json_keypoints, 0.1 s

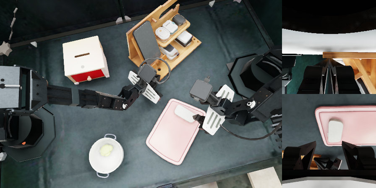R -86 -173 84, 30 31 -90, -71 71 1, 54. L 89 -81 23, 48 -77 -41, 85 53 -1, 0. Camera -181 22 665, 32 -3 -95, -22 -97 -5
{"right": {"points": [-122.5, -210.3, 192.2, -60.3, -199.6, 83.6, -112.5, -147.2, 84.1]}, "left": {"points": [31.7, 12.2, 72.6, 97.7, -75.3, 22.7, 80.8, -85.9, 22.9]}}

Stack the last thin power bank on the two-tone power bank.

{"right": {"points": [-129.6, -207.6, 186.0, -67.8, -195.9, 77.2, -121.2, -143.7, 78.1]}, "left": {"points": [33.5, 20.5, 54.9, 99.4, -63.7, -0.6, 82.6, -74.5, -0.7]}}
